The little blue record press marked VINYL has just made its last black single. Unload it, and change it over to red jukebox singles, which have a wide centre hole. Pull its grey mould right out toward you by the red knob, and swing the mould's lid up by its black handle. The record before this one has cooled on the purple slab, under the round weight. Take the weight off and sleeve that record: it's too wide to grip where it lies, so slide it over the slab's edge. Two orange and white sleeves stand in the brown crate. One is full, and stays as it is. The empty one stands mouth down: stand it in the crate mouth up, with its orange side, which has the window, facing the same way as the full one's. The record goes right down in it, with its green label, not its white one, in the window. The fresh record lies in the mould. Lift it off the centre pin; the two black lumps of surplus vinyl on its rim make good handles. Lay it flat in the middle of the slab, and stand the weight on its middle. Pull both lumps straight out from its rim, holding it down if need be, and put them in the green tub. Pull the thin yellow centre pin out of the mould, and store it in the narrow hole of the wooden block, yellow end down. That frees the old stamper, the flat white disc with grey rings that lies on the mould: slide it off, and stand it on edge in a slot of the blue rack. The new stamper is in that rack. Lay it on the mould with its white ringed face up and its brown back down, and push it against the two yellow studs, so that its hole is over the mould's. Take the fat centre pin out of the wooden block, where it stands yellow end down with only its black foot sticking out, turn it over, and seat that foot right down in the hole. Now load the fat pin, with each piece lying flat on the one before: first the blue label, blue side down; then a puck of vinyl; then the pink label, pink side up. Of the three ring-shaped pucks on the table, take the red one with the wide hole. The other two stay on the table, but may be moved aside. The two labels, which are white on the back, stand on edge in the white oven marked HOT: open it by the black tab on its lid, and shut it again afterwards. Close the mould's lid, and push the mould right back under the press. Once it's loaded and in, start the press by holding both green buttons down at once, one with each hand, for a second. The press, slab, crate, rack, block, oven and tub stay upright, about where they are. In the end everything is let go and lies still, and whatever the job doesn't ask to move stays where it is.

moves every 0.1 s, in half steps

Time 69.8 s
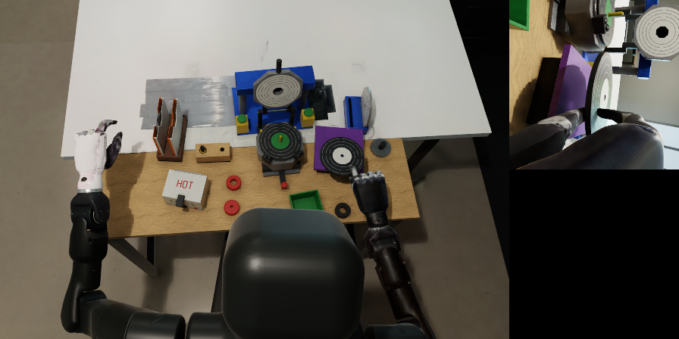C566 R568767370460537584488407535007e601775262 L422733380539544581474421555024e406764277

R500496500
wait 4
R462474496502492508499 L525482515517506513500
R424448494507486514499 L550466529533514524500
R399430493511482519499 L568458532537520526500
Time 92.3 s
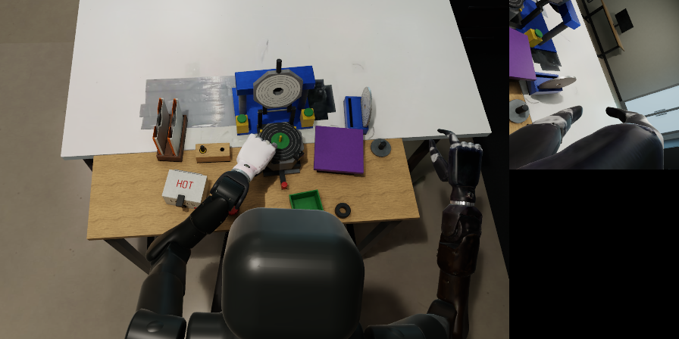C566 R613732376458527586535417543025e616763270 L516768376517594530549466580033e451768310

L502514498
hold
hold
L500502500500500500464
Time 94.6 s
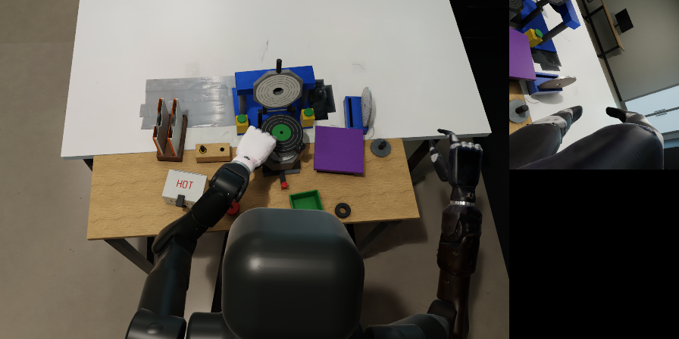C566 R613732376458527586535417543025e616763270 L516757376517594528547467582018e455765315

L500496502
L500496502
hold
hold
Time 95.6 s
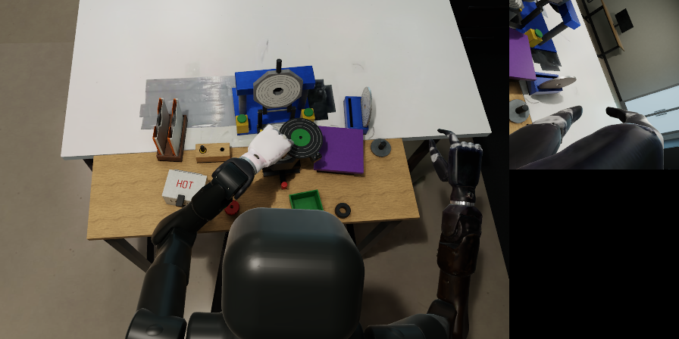C566 R613732376458527586535417543025e616763270 L527751370522594525568467565018e456760320

L574502500500540498490e502462532
L579524520498532496490e513468527
L568548536496520500490
L568558542496512498490
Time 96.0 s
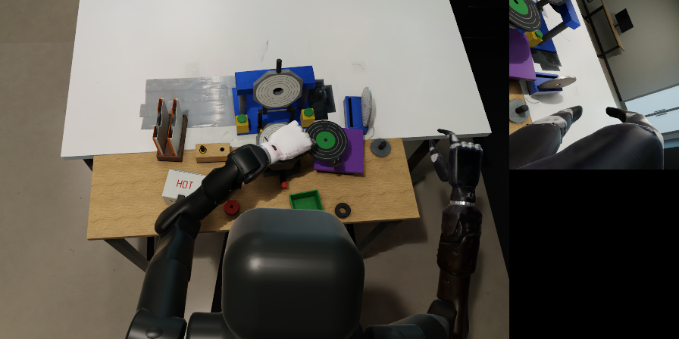C566 R613732376458527586535417543025e616763270 L540756375529594520579465550018e459754325

L574562532496508498490
L578562526496506500490
L551550511
L522534501e506494504
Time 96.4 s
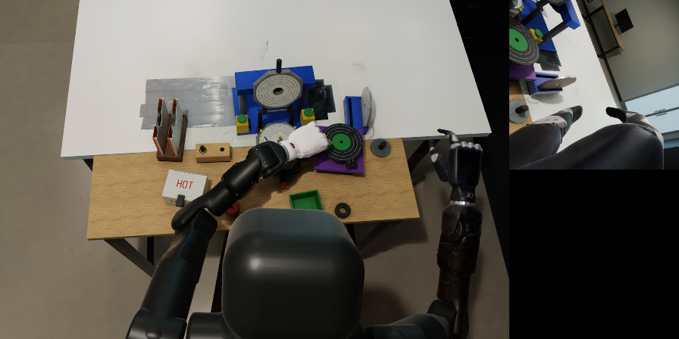C566 R613732376458527586535417543025e616763270 L552767378531594517581465548018e468753325

L504524498e488496503
L496522502
L494514504
L496508502
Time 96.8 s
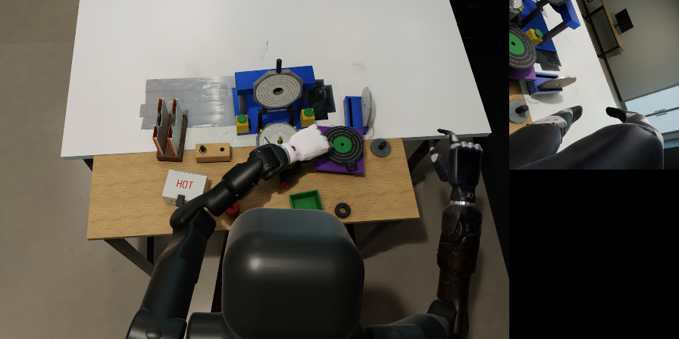C566 R613732376458527586535417543025e616763270 L552769378531594517581465547018e467753326

L496506502
L496506502
L496504502
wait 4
L500506500
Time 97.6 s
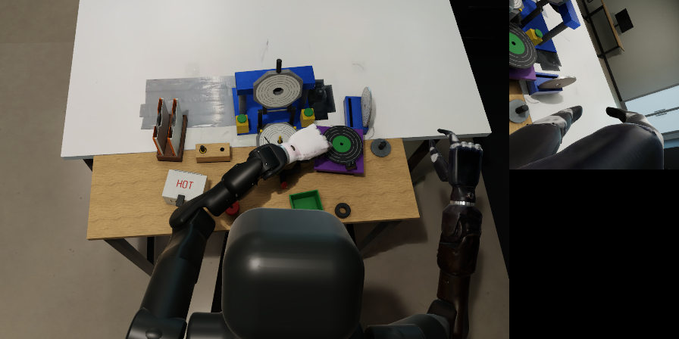C566 R613732376458527586535417543025e616763270 L552769379531594517581465547018e467753326

L500512500
L500512498
L500514498
L500514498e492494504
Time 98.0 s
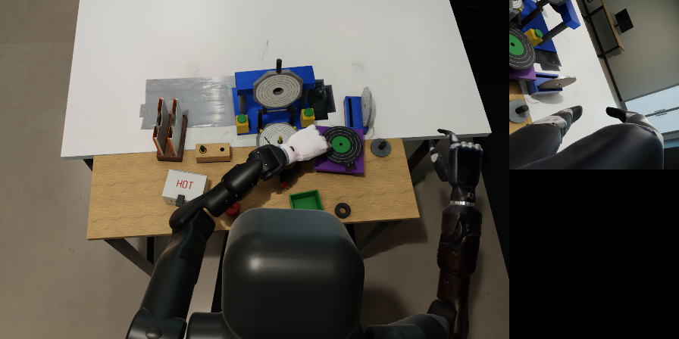C566 R613732376458527586535417543025e616763270 L552771379531593517580465548018e467753325

L500512498e490492507
L496512500
L498508502500500502490
L500510502
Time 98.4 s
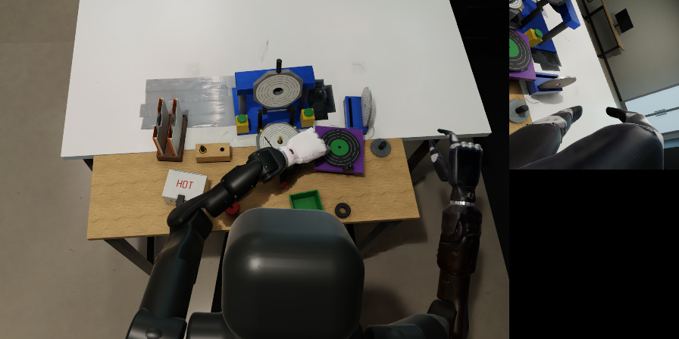C566 R613732376458527586535417543025e616763270 L551774378530594516581466548018e466753326

L502512500
L502512498
L500516498
L502512498e496494504
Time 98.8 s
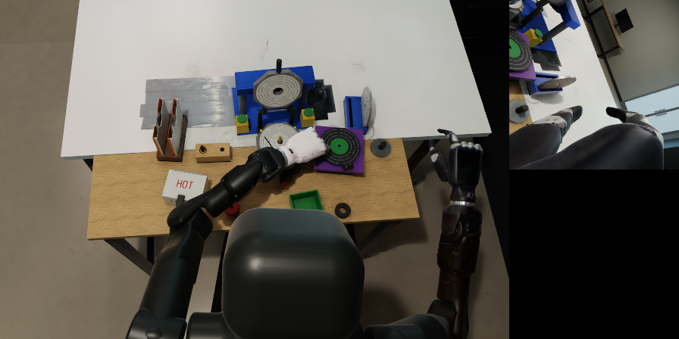C566 R613732376458527586535417543025e616763270 L552775379532593517580464548018e466753326

L500512496e496494504
L500500500500500500490
hold
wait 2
R510530530484502505510
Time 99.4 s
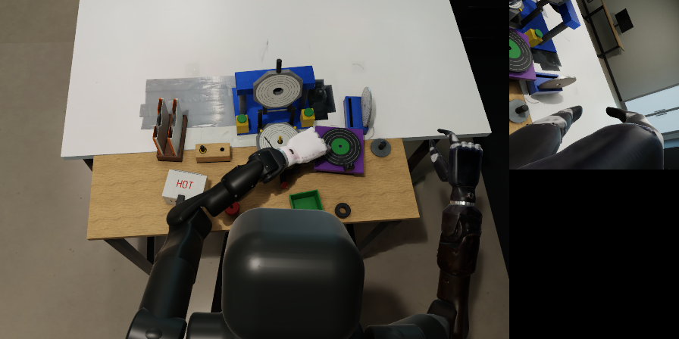C566 R613732376458527586535417543025e616763270 L552775379532593518580464548018e465752326

R519558557467504512510
R518570569459504516506
R512564565459502516500
R499570558459500516500
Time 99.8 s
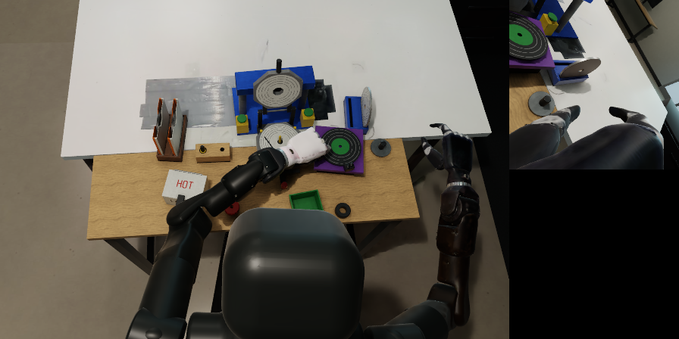C566 R615750387455549575544439566031e616759281 L552775379532593518580464548018e465752326

R493572554459500516500e480482569
R482578545457498518500e472484570
R472580542457498520500
R464582530455498520500
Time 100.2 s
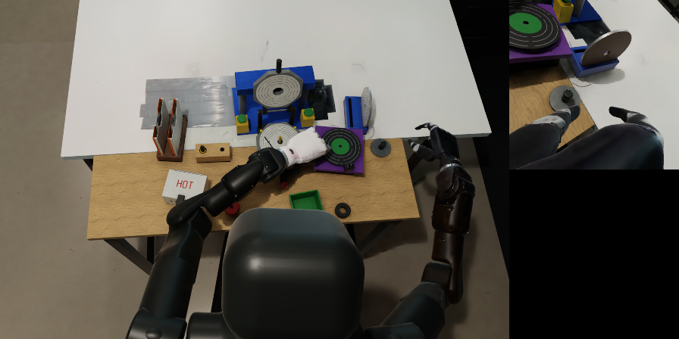C566 R613765393449563559549465580031e614756291 L552775379532593517580464548018e465752326

R459582522455496520500
R453578515457494520500
R448578509455494520500e459480562
R464542506475496513500e466490542
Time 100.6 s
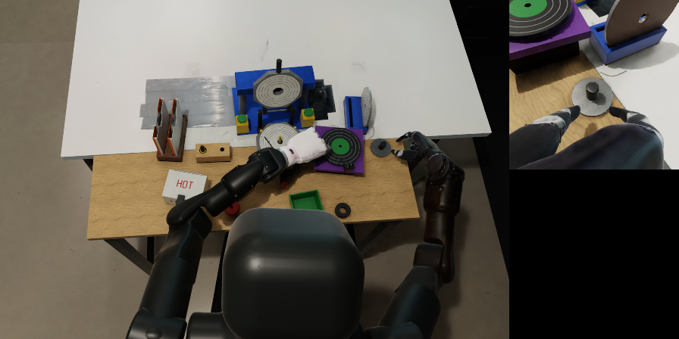C566 R606785393438572533549503587031e609752302 L552775379532593517580464548018e465752326

R475504511494498506500
R488494507
R498498502
hold
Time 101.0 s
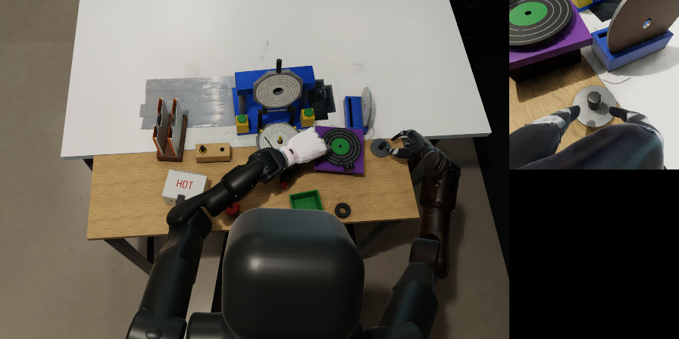C566 R603784395437571531548504588031e606751304 L552775379532593517580464548018e465752326

hold
R490510505
R481520511
R473528513
R469530514
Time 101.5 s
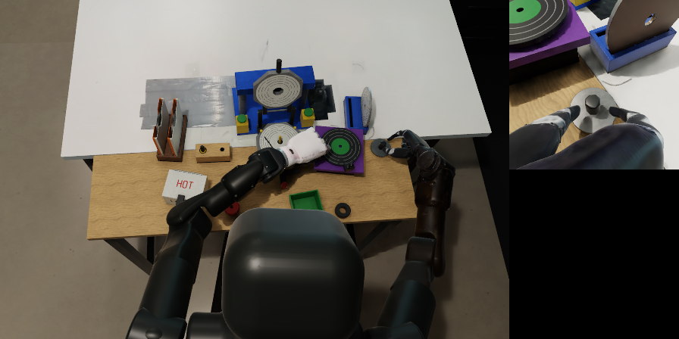C566 R601788396437571532549504587031e604752306 L552775379532593517580464548018e465752326

R476520509
R486510503e482508505
R496502502e488506503
R494500500
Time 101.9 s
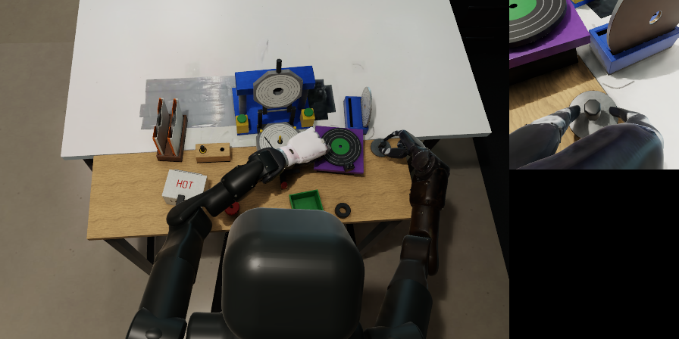C566 R599790397437571532549504587031e602753307 L552775379532593517580464548018e465752326

R494502500
hold
hold
hold
hold
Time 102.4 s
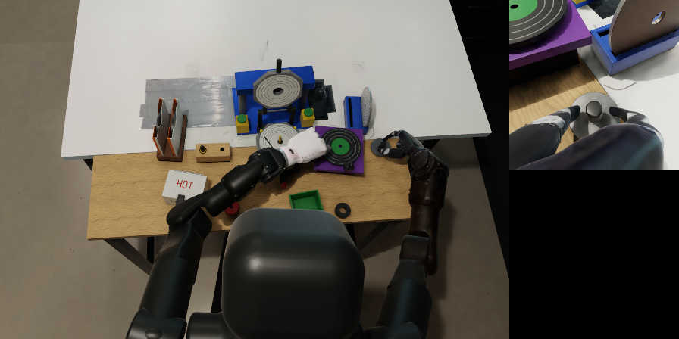C566 R599790397437571531548504587031e601753307 L552775379532593517580464548018e465752326

hold
hold
R500498500502500500465
R500498500502500500465
R500500500500500500489
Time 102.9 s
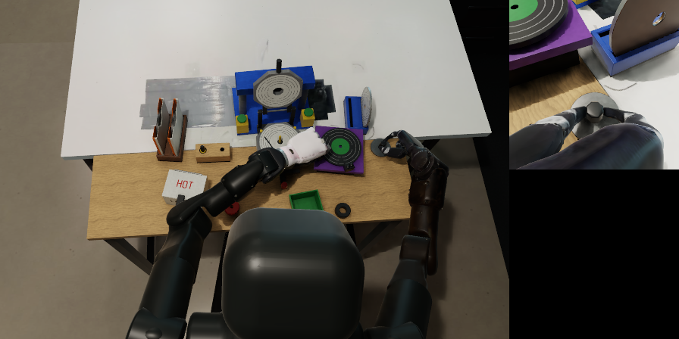C566 R598790397437571531548504587017e601753307 L552775379532593517580464548017e465752326

R500500500500500500489
R500500500500500500489
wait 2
R500486500
R500474500
R502458502
R504448504
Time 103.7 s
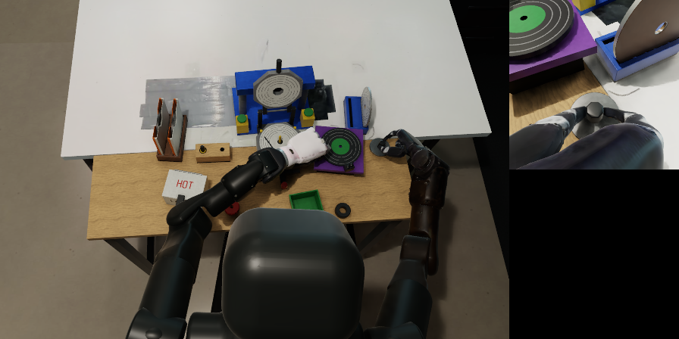C566 R597786396436571530548506588017e602753306 L552775379532593517580464548017e465752326

R503436490510482495490
R499430474518462493490e527494487
R500434464519456489490e535492480
R500438462517460489490
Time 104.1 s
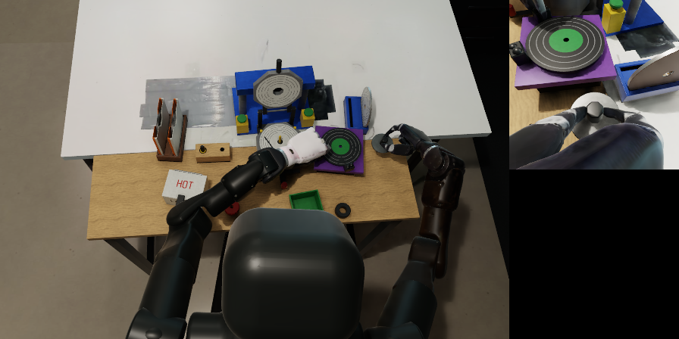C566 R595774391432570521524494597017e606751305 L552775379532593517580464548017e465752326

R490440458515458487490
R484440461517456485490
R456444470513460487490
R435450477505466490490e526468505
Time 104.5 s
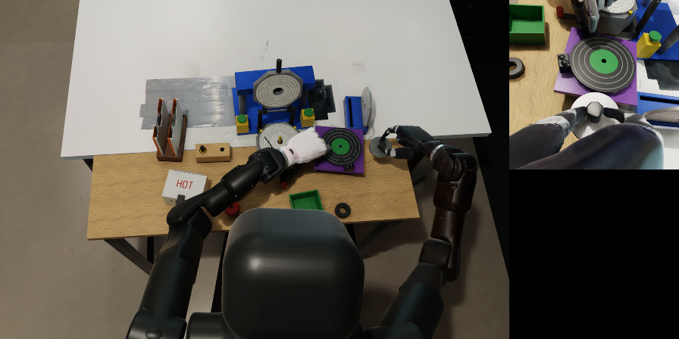C566 R588765383433574506493486599017e611748304 L552775379532593517580464548017e465752326

R412468501496482498490e505470522
R415486521486500501490
R412498541476514507490
R397508552471516514490
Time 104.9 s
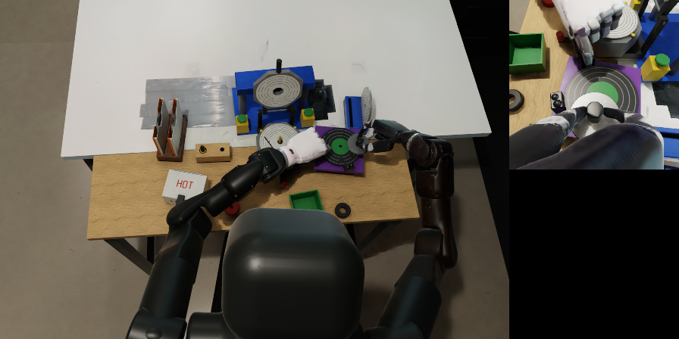C566 R575764385432574499495497600017e608745309 L552775379532593517580464548017e465752326

R426510536485508511490e460482542
R461510516e489490515
R498512506
R508514504
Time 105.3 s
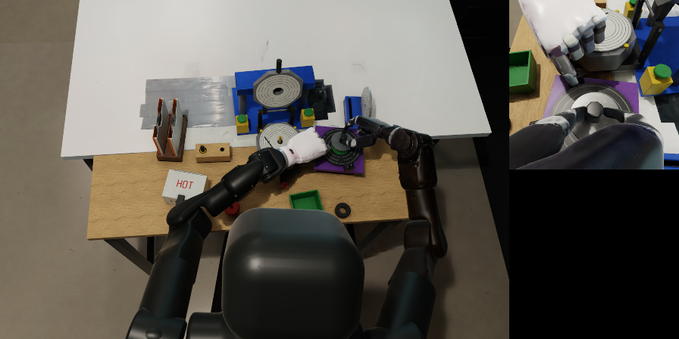C566 R565768390429570496498504600017e603744313 L552775379532593517580464548017e465752326

R504508502
R504504502
hold
hold
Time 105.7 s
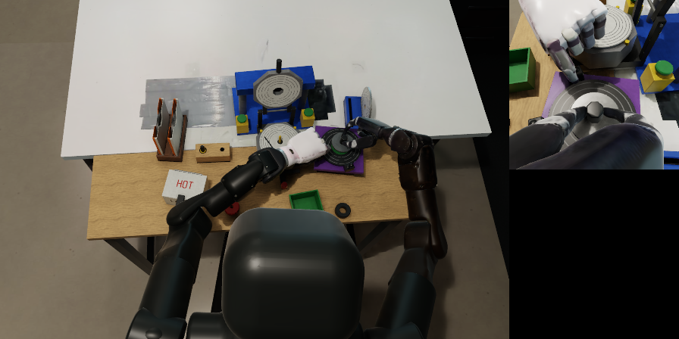C566 R565769390429570495498505600017e603744313 L552775379532593517580464548017e465752326

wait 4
R500512498498500498490
R500526496498500496490
R500526496
R500520496
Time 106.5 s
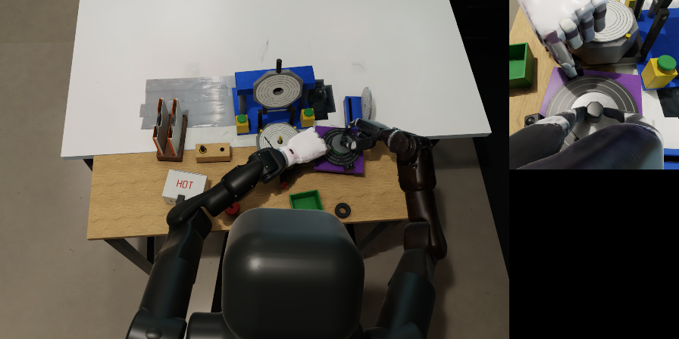C566 R566771390430571496499505600017e603745313 L552775379532593517580464548017e465752326

R500516498
R498514498
R500520494496500498490
R501528488494500496490
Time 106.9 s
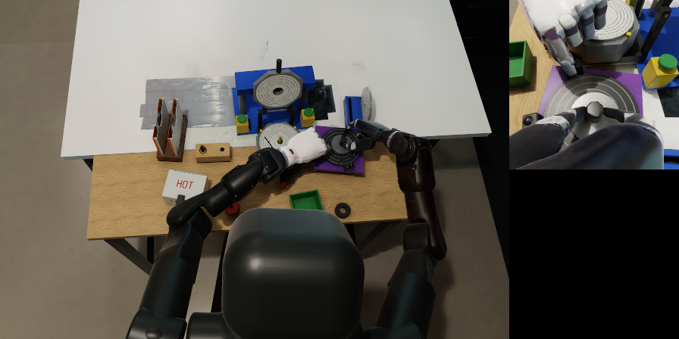C566 R566772390430571496498504600017e603745312 L552775379532593517580464548017e465752326

R505536486492502496490
R507544482490502497490e510504491
R509550479488502495490e510504491
R513558475484502493490
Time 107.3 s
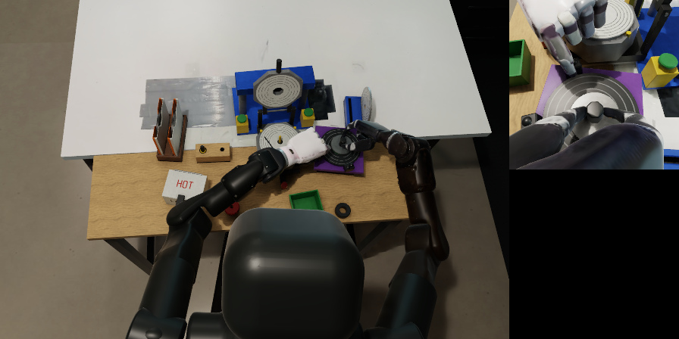C566 R566773390430571497499503600017e604745312 L552775379532593517580464548018e465752326

R511554475484500493490
R511554475484500493490
R511552475486502493490
R511552475486502493490
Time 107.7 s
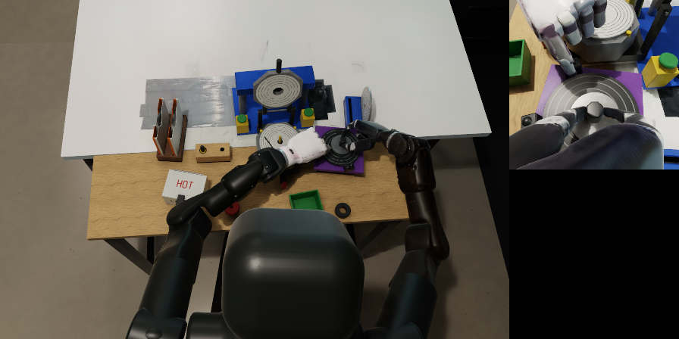C566 R566773390430571496499504600017e604745312 L552775379532593517580464548018e465752326

R511552475486500495490
R511552475486500495490
R511552475486502495490
R511552475486502493490
R511552475486500493490
R520570469481502491490
R528588460477504489490
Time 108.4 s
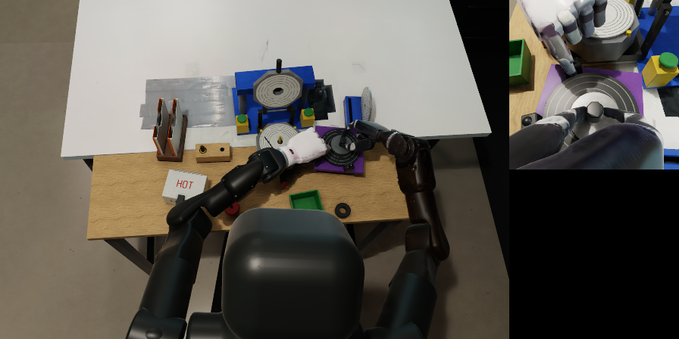C566 R566773390430571496498503600017e604745312 L552775379532593517580464548018e465752326

R528584462479504489490 L494504502500500502490
R526582463479504489490 L488508503
R526582463479504489490 L482510505500498504490
R526582463477504489490 L478512505498496504490
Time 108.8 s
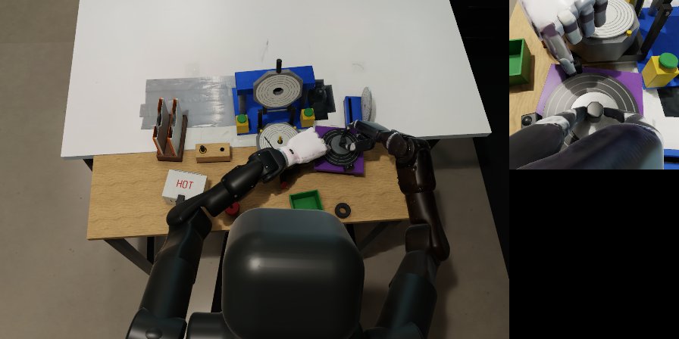C566 R566773390430571497498503600017e604745312 L552775379532593518580464548018e465752326

R526580463477504489490 L472516507498496506490
R526582463477504489490 L466520508498496506490
R528582464477506489490 L466514502498496504490
R530582464479506489490 L464510496e464500500
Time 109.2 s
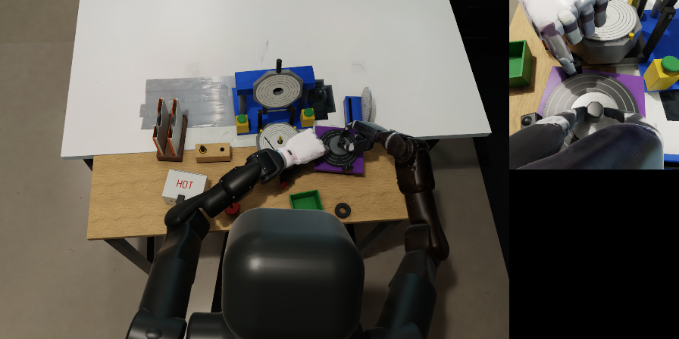C566 R564773389430571496497503600017e603745312 L550775378532593518580463548018e463753326

R532582466479506487490 L464506492498498502490e462500500
R536582468479508487490 L463506490
R540582470477510487490 L472506498
R545582472477510487490 L480506501
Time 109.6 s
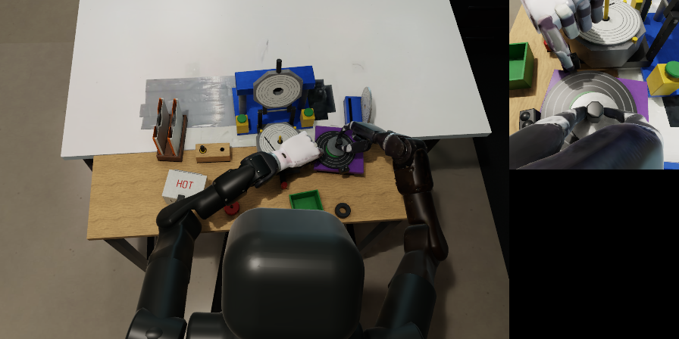C566 R563773389430571495495503600017e603746312 L547775377532593518580464548018e459753326

R544582470479510487490 L488504505
R544580470479510487490 L490504505
R545580472477510487490 L490504505
R545582472477510487490 L490504505
R544582470479510487490 L490504505
R544580470479510487490 L490504503
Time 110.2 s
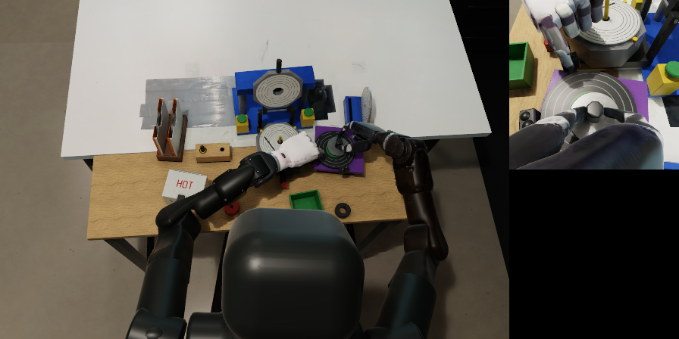C566 R563773389429571495495503600017e603746312 L547775376532593517580464548018e458753326

R545580472477510487490 L492504502
R544582470477510487490 L494504504
R544580470479510487490 L494504504
R545580472479510487490 L494504502
R537568476481508489490 L498502500
R529554480485506491490 L502502498
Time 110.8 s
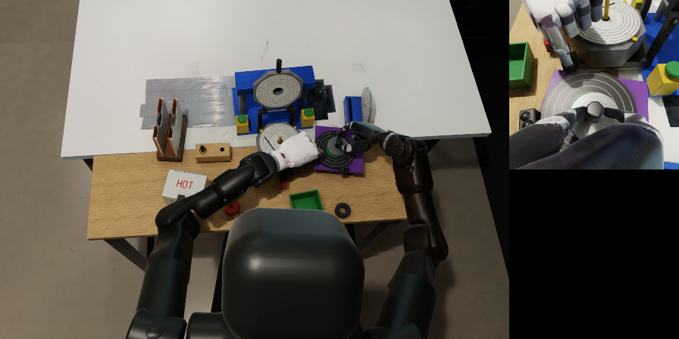C566 R563773389429571495495503600017e603746312 L546775376531593517580464548018e458753326

R523544485490506493490
R517532489492504494490
R512520493494502496490
R504510498498500498490
R506496498
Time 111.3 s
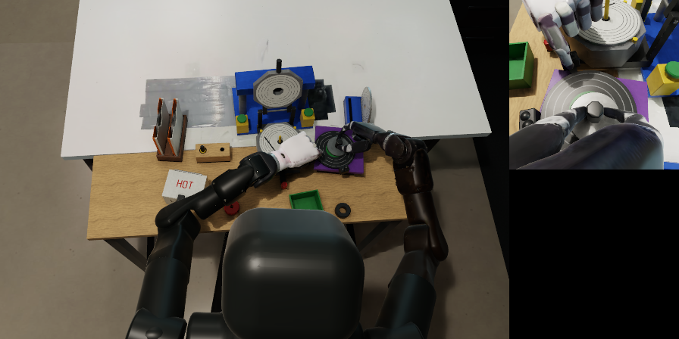C566 R563773389429571495495503600017e603746312 L546775376531593517580465548018e458753326

R506484498
R506486496 L510502501
R506492500 L516502503
R502496500 L520502505
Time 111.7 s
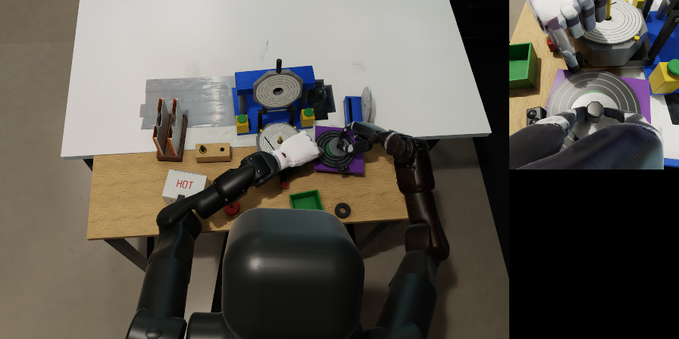C566 R564773388430571493495505600017e604745312 L547775377531593518580464549018e459753326

L524502503
L518502501
L514502497
L510502493
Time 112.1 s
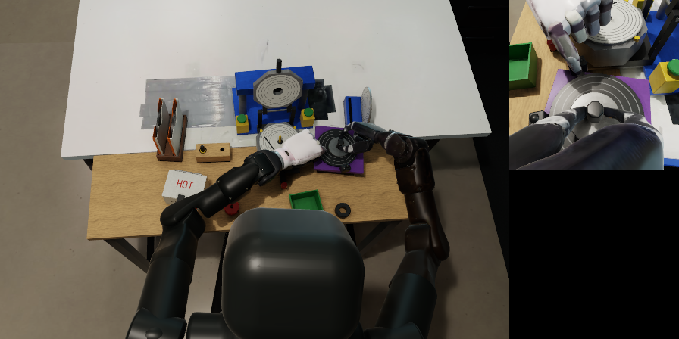C566 R564773388430571493496505600017e604745312 L549775378531593518579464549018e461752326

L508502494
L508502494
L508502494
L508502494
L508502494
R498504504502500502490 L508502494
R496508508504500504490 L508502494
R496510506 L508502494
R496514500 L508502494
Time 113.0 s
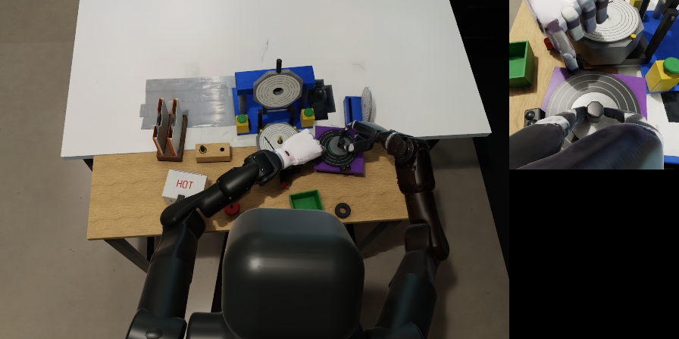C566 R564773389430571495496503600017e604745312 L549775378531593518579464549018e461752326

R496514500 L508502494
R496514500 L508502494
R498524494496500500490 L508502494
R501532488492502500490 L508502494
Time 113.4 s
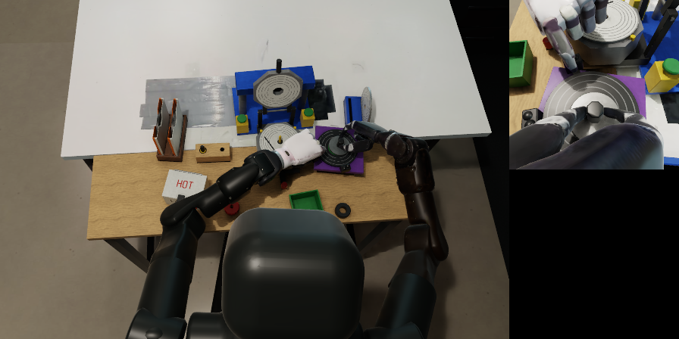C566 R564773389430571495496503600017e603746312 L549775378531593518579464549018e461752326

R503538486492502498490 L508502494
R505546482490502497490 L508502494
R507554478488502495490 L508502494
R509562475486502495490 L508502494
R509562475486500495490 L508502494
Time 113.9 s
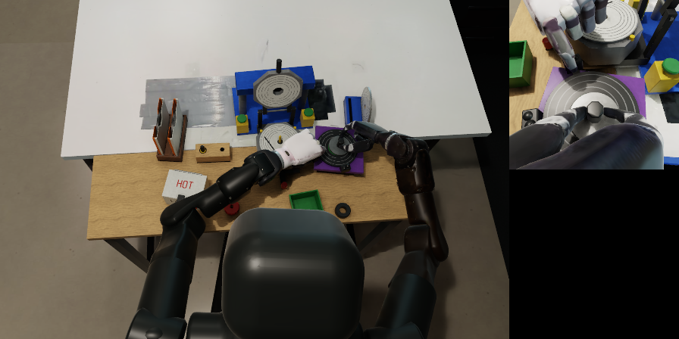C566 R564773389429571496496502600017e603746312 L549775378531593518579464549018e461752326

R509560475486500495490 L508502494
R509560475486502495490 L508502494
R509560475486502495490 L508502494
R509560475486502495490 L508502494
R509560475486502495490 L508502494
R509560475486502495490 L508502494
R509558475486502495490 L508502494
R520580465479504491490 L508502494
R529602452473504487490 L508502494
R539622442469506484490 L508502494
